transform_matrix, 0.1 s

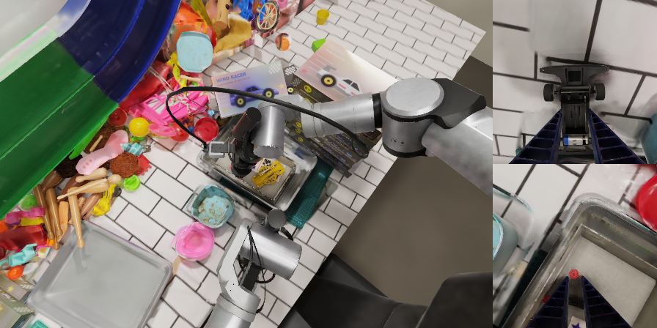R 516 -138 22, 31 26 -91, 64 -76 0, 19. L 294 0 22, 0 2 -100, 94 33 0, 36. Camera 310 38 771, 22 -26 -94, -76 -66 1
right matrix: 0.699 0.645 0.309 0.516 0.590 -0.765 0.260 -0.138 0.404 0.001 -0.915 0.022; gripper: 0.019
left matrix: -0.328 0.945 -0.003 0.294 0.945 0.328 0.018 0.000 0.018 0.003 -1.000 0.022; gripper: 0.036

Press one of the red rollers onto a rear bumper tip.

right matrix: 0.699 0.645 0.309 0.516 0.590 -0.764 0.261 -0.135 0.405 0.000 -0.914 0.020; gripper: 0.018
left matrix: -0.329 0.944 -0.002 0.294 0.944 0.329 0.019 0.000 0.018 0.004 -1.000 0.015; gripper: 0.000
